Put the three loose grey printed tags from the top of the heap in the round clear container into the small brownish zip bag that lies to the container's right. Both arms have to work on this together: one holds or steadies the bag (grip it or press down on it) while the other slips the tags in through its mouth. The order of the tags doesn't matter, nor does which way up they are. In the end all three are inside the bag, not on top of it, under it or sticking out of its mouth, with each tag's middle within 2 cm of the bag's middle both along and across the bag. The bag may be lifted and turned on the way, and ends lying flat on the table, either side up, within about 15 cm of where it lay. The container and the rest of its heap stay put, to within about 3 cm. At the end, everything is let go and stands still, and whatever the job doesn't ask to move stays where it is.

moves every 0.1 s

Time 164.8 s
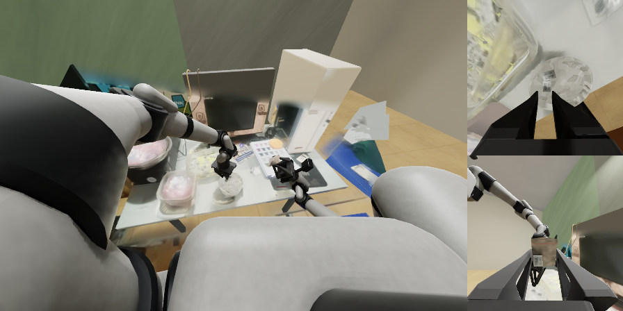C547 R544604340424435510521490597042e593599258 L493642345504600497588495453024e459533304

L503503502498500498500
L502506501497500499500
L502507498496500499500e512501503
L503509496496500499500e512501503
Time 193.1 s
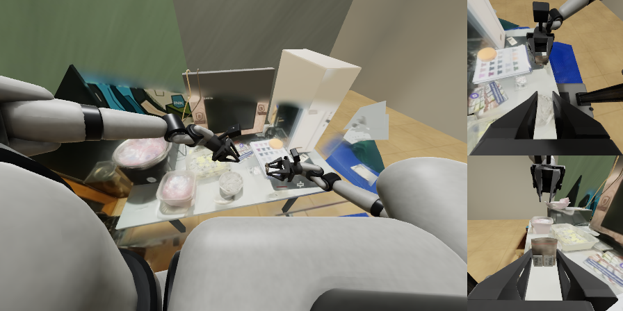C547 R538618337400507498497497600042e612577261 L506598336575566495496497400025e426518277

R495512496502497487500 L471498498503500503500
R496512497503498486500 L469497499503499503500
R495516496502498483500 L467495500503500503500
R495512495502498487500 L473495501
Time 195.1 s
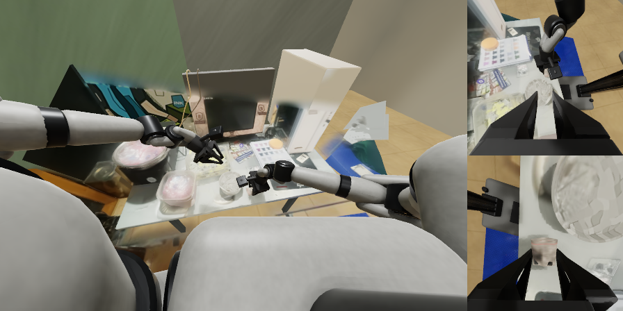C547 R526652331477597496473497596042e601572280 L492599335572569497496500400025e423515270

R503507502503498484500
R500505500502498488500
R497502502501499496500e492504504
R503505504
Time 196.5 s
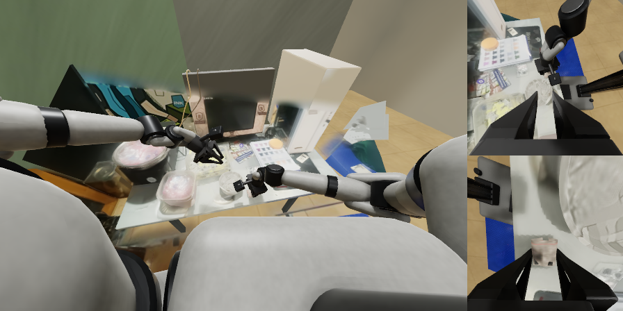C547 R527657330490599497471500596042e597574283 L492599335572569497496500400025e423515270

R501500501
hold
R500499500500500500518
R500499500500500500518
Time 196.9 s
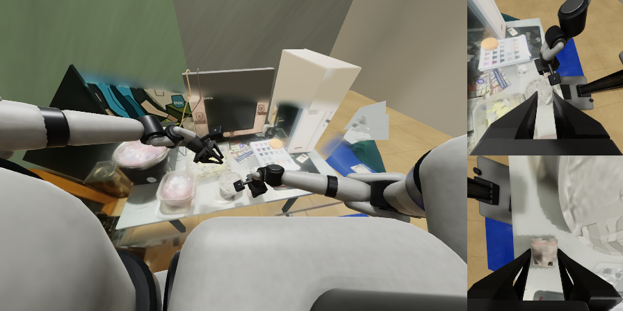C547 R527657331490599497471500596052e597574283 L492599335572569497496500400025e423515270

R500499500500500500513
hold
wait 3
R504477501498500507500
R509455503496500513500
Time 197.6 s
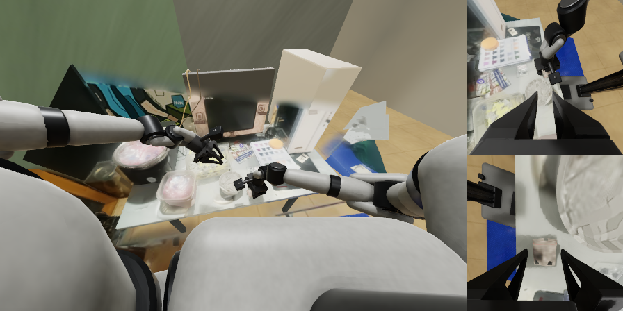C547 R526652331483598495471500596059e599572282 L492599335572569497496500400025e423515270

R520444506495500515500
R525447505494500515500
R517470498495500509500
R508491495
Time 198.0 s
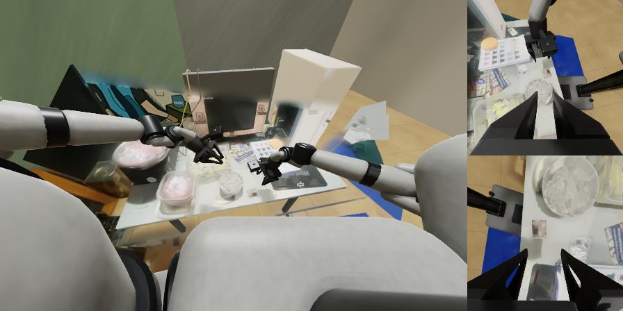C547 R534635336467594493472497596059e610562276 L492599335572569497496500400025e423515270

R498502489
R497500492
R497498494
R497498494
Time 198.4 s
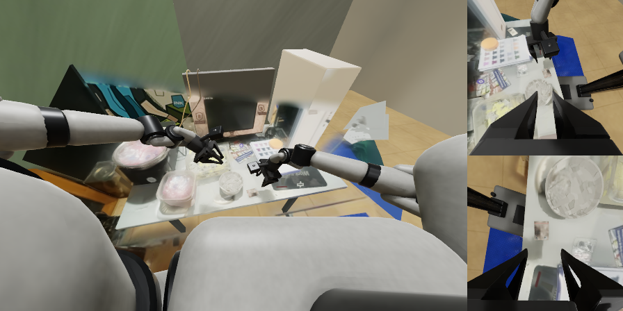C547 R534635334467594492472498596059e610562276 L492599335572569497496500400025e423515270

R498499495
R499499497
R499499498
hold
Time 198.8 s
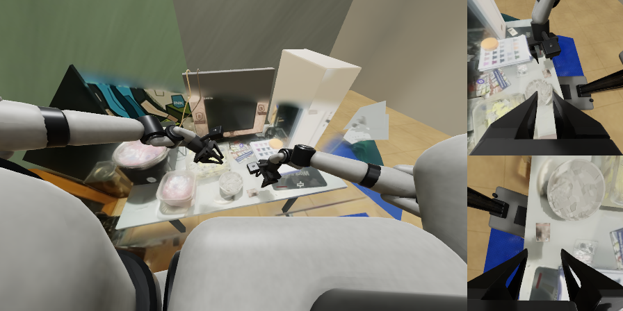C547 R533635334467594491471499596059e610562276 L492599335572569497496500400025e423515270

hold
hold
hold
hold
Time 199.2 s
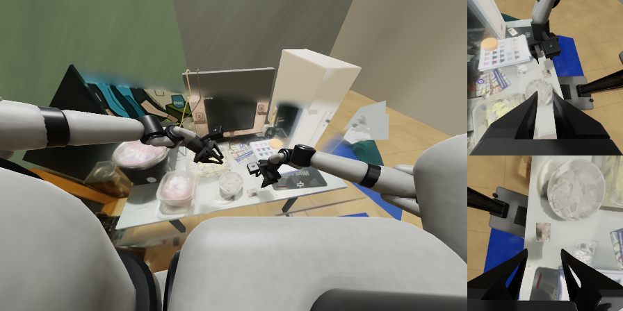C547 R533635333467594491471499596059e610562276 L492599335572569497496500400025e423515270

hold
hold
hold
hold
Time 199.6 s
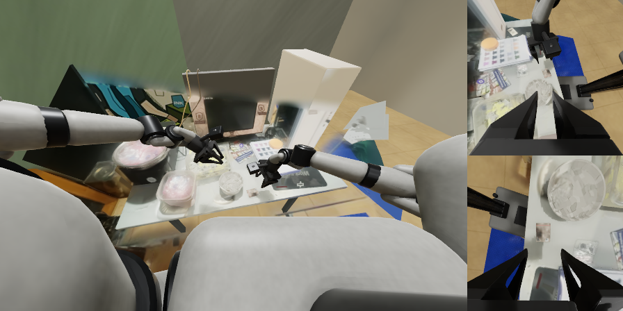C547 R533635333467594491471499596059e610562276 L492599335572569497496500400025e423515270

hold
hold
hold
hold
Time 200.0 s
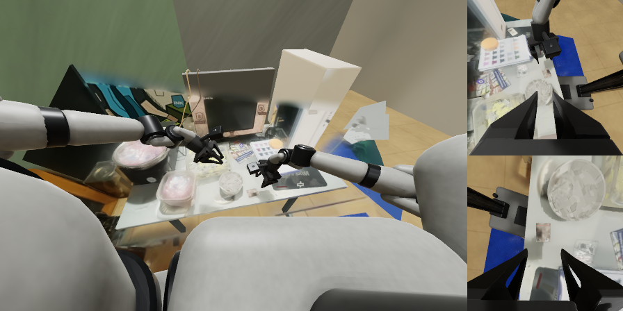C547 R533635333467594491471499596059e610562276 L492599335572569497496500400025e423515270

done
